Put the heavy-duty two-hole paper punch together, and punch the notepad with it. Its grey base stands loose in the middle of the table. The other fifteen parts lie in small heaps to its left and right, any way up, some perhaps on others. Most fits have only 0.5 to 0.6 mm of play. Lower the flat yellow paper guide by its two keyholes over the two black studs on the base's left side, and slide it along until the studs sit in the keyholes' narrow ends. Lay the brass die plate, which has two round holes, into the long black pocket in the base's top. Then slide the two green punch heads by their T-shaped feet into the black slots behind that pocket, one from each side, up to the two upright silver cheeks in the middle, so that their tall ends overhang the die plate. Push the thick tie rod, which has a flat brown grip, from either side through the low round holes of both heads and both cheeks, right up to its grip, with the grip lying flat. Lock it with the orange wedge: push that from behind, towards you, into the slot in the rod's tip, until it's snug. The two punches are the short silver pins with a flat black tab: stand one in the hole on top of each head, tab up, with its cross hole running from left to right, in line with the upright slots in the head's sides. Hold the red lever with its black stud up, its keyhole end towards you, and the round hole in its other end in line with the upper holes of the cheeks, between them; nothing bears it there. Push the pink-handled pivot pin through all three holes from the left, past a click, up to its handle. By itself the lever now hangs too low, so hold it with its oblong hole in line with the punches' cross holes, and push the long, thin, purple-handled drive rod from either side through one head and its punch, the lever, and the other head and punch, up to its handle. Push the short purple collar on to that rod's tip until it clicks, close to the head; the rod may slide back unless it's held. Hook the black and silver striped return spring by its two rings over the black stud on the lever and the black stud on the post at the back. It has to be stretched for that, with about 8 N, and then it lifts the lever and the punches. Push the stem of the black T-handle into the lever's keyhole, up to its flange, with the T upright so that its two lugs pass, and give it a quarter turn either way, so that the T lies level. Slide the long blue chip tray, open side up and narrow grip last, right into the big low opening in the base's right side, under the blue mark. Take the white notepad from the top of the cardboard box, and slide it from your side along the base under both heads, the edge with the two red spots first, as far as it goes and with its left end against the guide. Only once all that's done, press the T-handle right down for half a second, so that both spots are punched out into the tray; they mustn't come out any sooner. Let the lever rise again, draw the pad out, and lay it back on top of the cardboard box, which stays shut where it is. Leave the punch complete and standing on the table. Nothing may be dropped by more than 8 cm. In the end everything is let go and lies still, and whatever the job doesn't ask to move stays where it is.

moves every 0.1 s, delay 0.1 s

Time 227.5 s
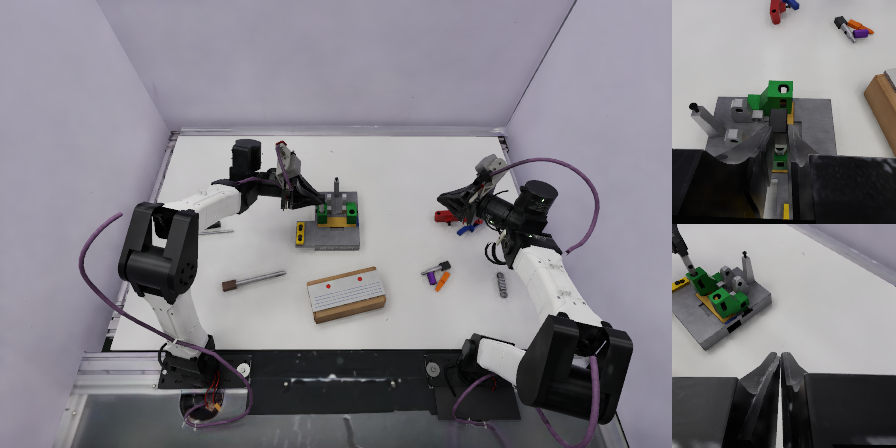C559 R563663366430518569570500571000 L492677374598517502502500400013

L500509501
L500508501
L500509500
L500509500
L500509501
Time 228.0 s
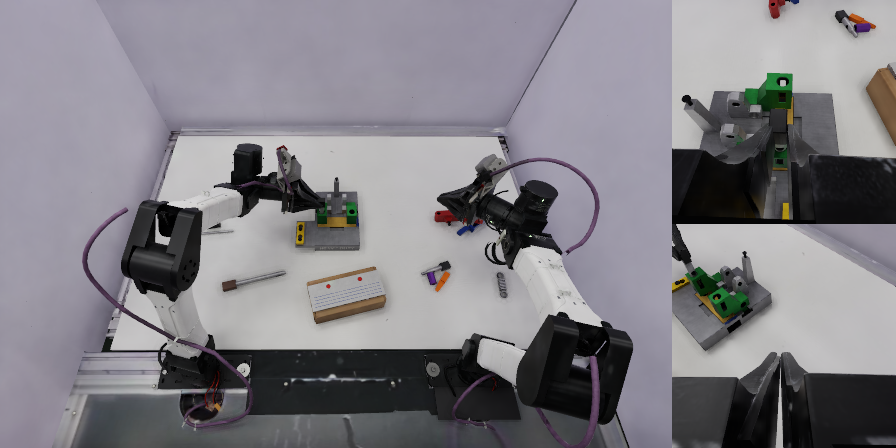C559 R563663366430518569570500571000 L492681374598517502502500400013

L500509501
L500509501
L500509500
L499509500
L499509500
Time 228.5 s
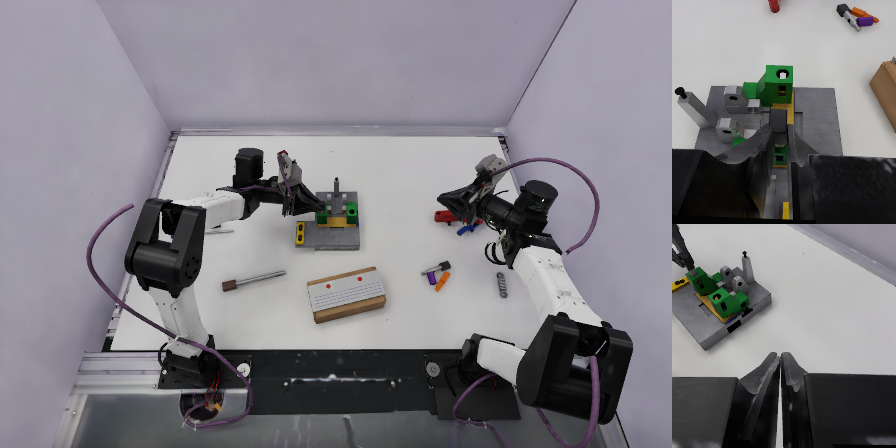C559 R563663366430518569570500571000 L492684374598517502502501400013

L500509500
L500509500
L500509500
L500506500
L499504500
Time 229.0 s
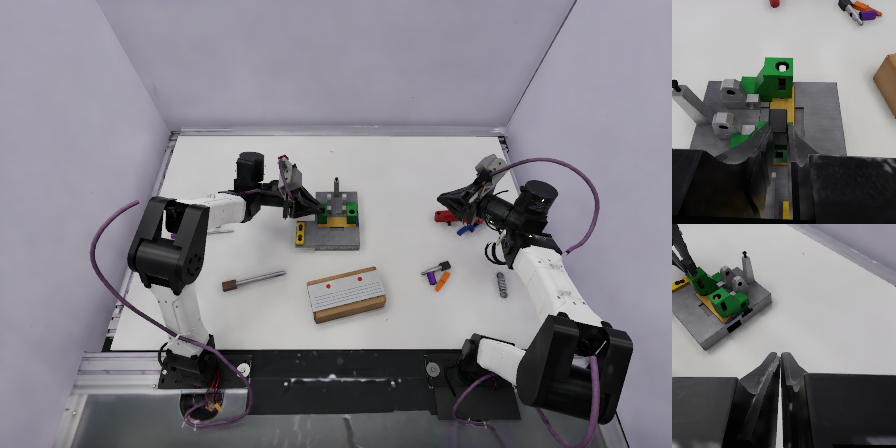C559 R563663366430518569570500571000 L492687374598517502502501400013

hold
hold
hold
L499501500500499500514
L499502499500499500512
L499501500500499500511
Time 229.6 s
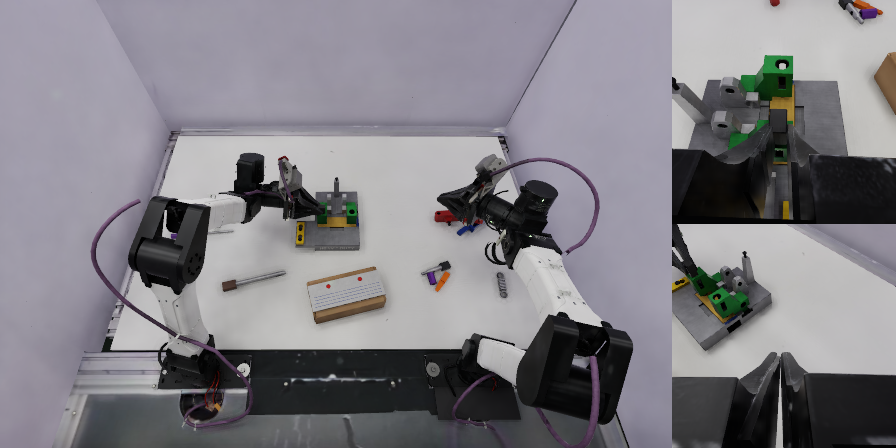C559 R563663366430518569570500571000 L492688373598517502502502400018

hold
L494493502502500500500
L489488502503501500500
L485489502
L484489502
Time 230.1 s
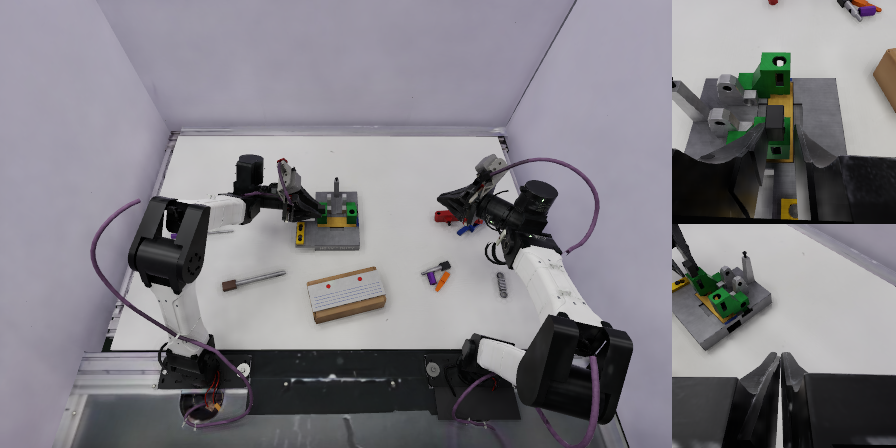C559 R563663366430518569570500571000 L491689373599517501501503400024

L485490502500499501500
L487490502
L488488502
L489486503502499500500
L490484504503499499500
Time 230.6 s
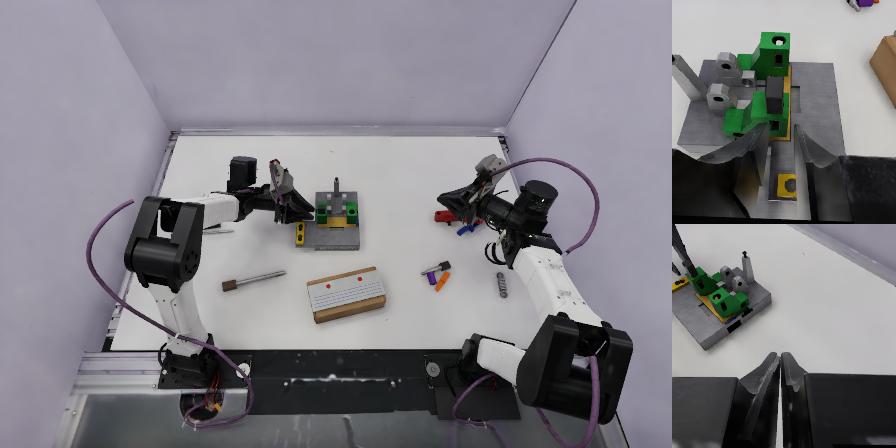C559 R563663366430518569570500571000 L486691373598518502502499400024

L493482504504500499500
L496481503504501499500
L498481502504501499500
L499480503505501498500
L500480503505501498500
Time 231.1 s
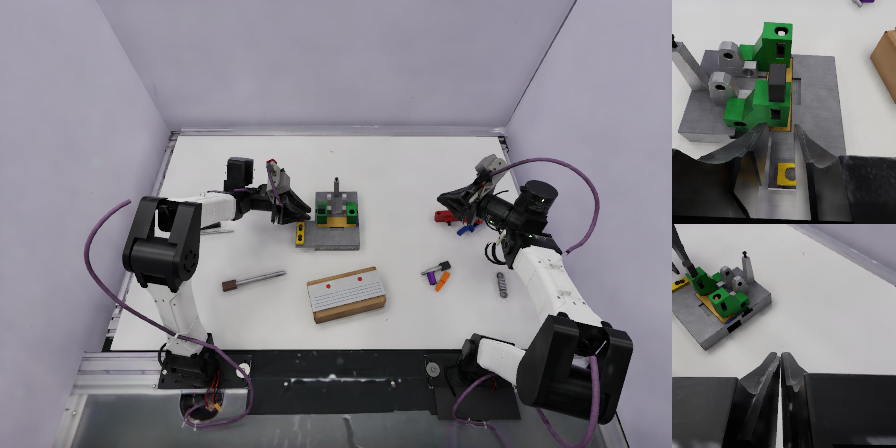C559 R563663366430518569570500571000 L484692373598519502503497400024

L500480503505501498500
L499481503505501498500
L499484503504501499500
L499491502
hold
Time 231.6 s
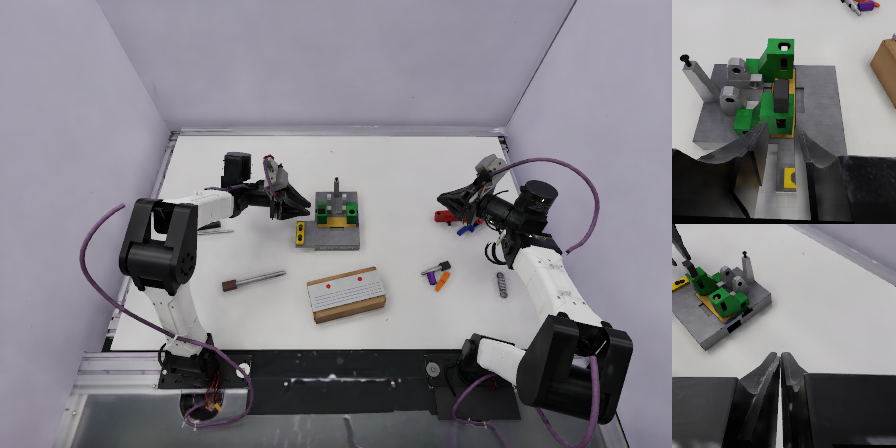C559 R563663366430518569570500571000 L484686374598517502502502400024

L500505498
L500506498
L500505499
L500505499
L500504499
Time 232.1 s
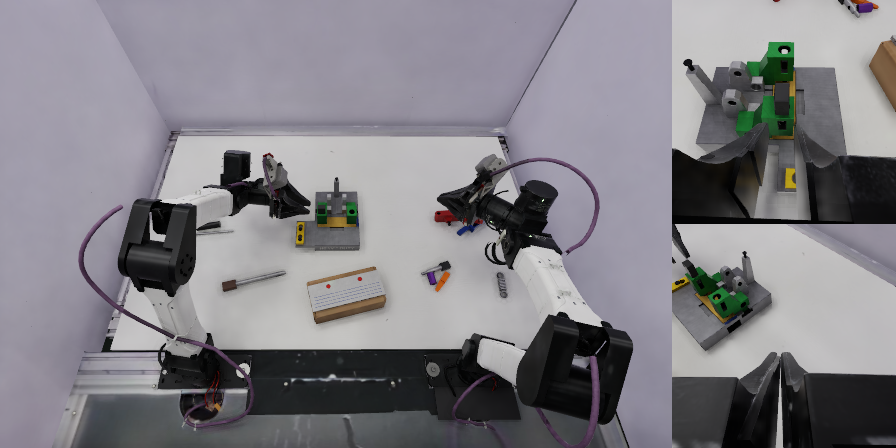C559 R563663366430518569570500571000 L484685374598517502502502400024

L500504500
L500504500
L500504500
L500504500
L500503500
L500503500
L500503500
L500503500
L500503500
L500503500
L491505496487491504518
L482507492474482509518
L474509485463475511514
L468503483460471511500
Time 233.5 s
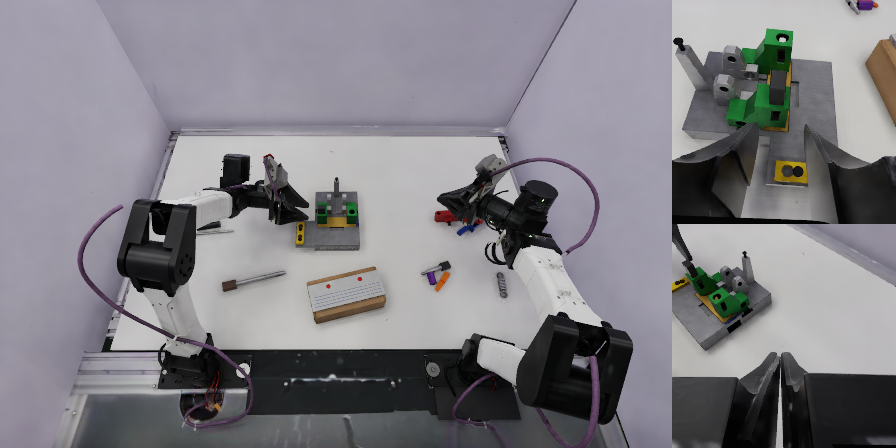C559 R563663366430518569570500571000 L482689372597522506508489401041

L467496482461470509500
L468497481461469508500
L469501479459469507500
L469504478459468506500
L469504477459468505500
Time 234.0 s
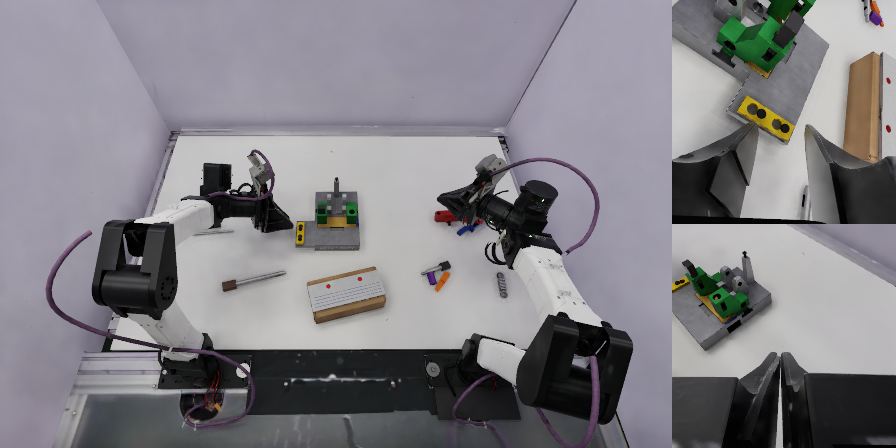C559 R563663366430518569570500571000 L471690365590538523541450423042

L469504476460467504500
L470503476461467503500
L470503475462466503500
L471503475462466503500
L471503474463465502500
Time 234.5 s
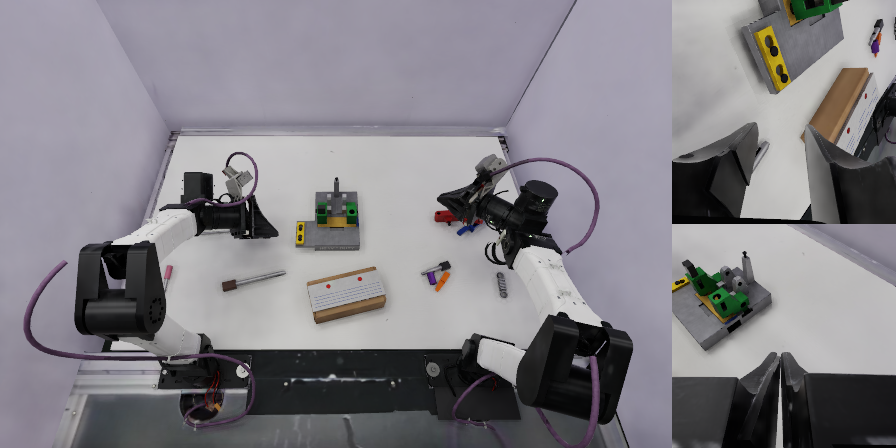C559 R563663366430518569570500571000 L460691356577555532563427472042

L471504473463464502500
L471505472463464502500
L472505472464463502500
L472505472465463501500
L472506470465462501500
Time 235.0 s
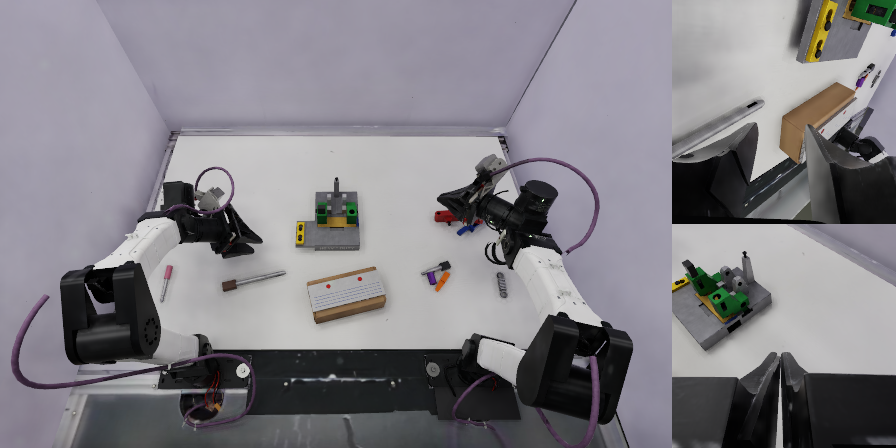C559 R563663366430518569570500571000 L450692347563570534563428529042

L472505470465462501500
L472506470466462502500
L473506469466462502500
L473507467466461502500
L474507466466461502500
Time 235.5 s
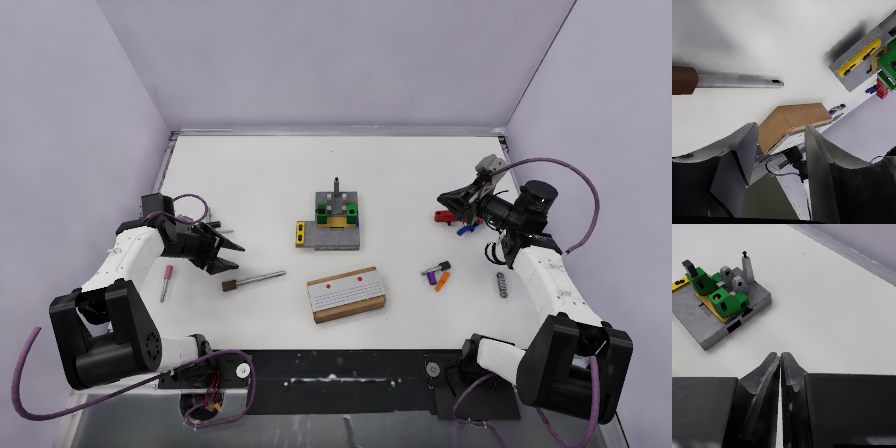C559 R563663366430518569570500571000 L440693339550582529540449576042

L474507465467461503500
L474507465467461503500
L474507465468460504500
L474507466469460504500
L481508472474465502500
